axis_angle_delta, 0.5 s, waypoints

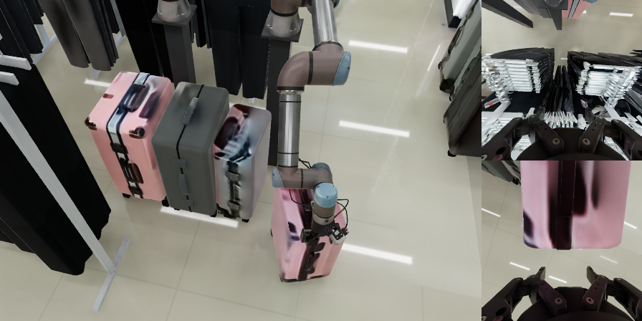R -782 -560 547, -13 -8 -99, 37 -93 3, 88. L 376 319 1382, 48 2 -87, -3 100 1, 88. Camera -1523 -431 1997, 59 15 -80, 23 -97 -1

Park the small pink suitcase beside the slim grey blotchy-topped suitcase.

right position: 3.5 1.7 -5.5; rotation: -0.08 -0.39 -0.92 0.2
left gripper: 8.8
